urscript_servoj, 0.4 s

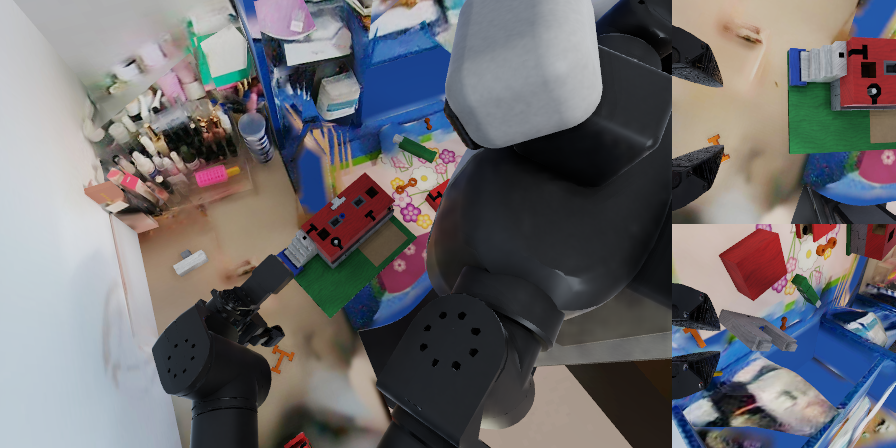R joints 73 -21 -23 -69 11 -71 -9, -13 -452 107, 89 3 -45, 28 -82 50, 20. L joints -59 86 -83 -132 5 26 -60, 288 271 150, -7 -26 -96, -96 29 -1, 59. Camera 111 304 1000, 17 -30 -94, -86 -51 0
servoj([1.2804, -0.3609, -0.4068, -1.1994, 0.1996, -1.2314, -0.1540]) # right
rq_move(201) # right
servoj([-1.0308, 1.5036, -1.4557, -2.3105, 0.0892, 0.4502, -1.0463]) # left
rq_move(92) # left

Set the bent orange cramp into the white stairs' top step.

servoj([1.2283, -0.3196, -0.0929, -1.2079, -0.2751, -1.2108, -0.1164]) # right
servoj([-1.0308, 1.5022, -1.4557, -2.3097, 0.0892, 0.4480, -1.0463]) # left
rq_move(90) # left
